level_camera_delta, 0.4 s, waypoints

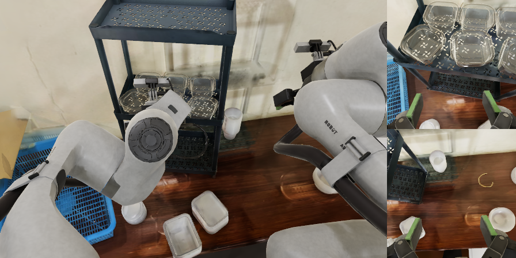R 272 513 529, -11 87 48, 99 3 17, 90. L -101 559 504, -12 68 72, 99 3 13, 91. Camera 925, 0 76 65, 100 0 0

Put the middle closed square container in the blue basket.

L529502518504501497500
